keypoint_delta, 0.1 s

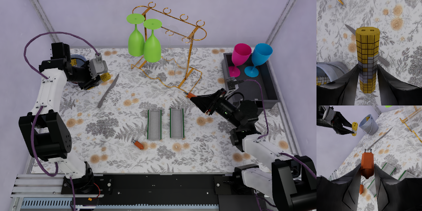R 137 726 455, -74 -8 66, 46 65 60, 20. L -270 764 569, 56 70 44, 32 30 -90, 30. Camera 945, -1 86 50, 100 1 0

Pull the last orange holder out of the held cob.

R501493506507512511489486487 L489487505500459567494463531
